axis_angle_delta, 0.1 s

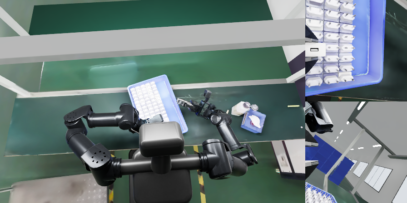R 350 -159 230, 30 92 24, 61 0 -79, 24. L 222 2 136, 12 -49 -87, -96 -27 2, 24. Camera 35 22 1250, 31 -1 -95, -7 -100 -1

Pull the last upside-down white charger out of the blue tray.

right position: 0.0 0.0 0.0; rotation: -0.61 -0.03 0.79 0.1; gripper: 2.3
left position: 0.4 0.1 3.6; rotation: -0.92 0.14 0.36 4.1; gripper: 0.0
